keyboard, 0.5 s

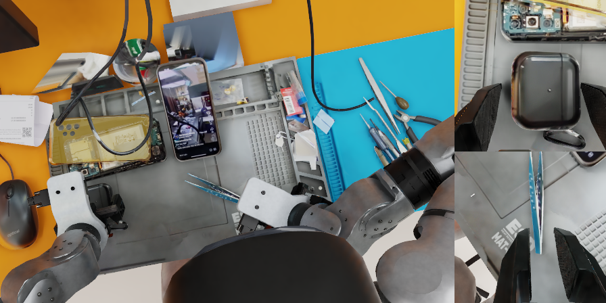R 39 646 32, -55 80 25, 41 -1 91, 19. L -211 675 38, -12 87 47, 97 -1 26, 66. Camera 698, 0 98 18, 100 0 0

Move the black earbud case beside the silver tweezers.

L> d1 x24
